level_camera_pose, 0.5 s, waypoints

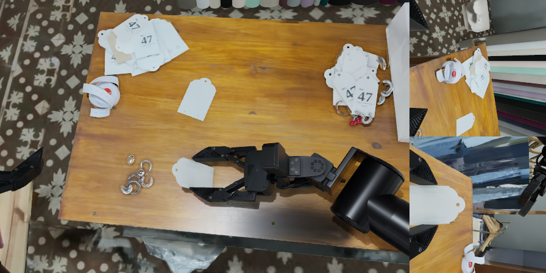R -78 819 183, -96 28 6, 7 1 100, 59. L -394 712 237, 38 56 74, 90 -3 -44, 103. Camera 879, -7 95 31, 100 7 0
R480705296404528506507501600059 L401678309538556574590497456103

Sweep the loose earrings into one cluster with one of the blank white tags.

R460705297404527506507501600045
